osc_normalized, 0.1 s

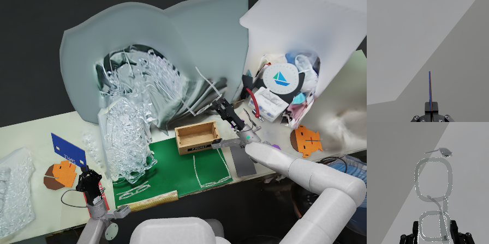R 553 -167 305, 67 62 41, -72 43 54, 46. L 332 304 298, 68 10 72, 63 -57 -52, 3. Camera 73 -12 1133, 44 -2 -90, -6 -100 -1

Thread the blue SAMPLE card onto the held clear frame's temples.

[0.000, 0.000, 0.000, 0.000, 0.000, 0.000, 0.99, -0.015, -0.041, 0.150, -0.049, -0.105, -0.095, 1.00]
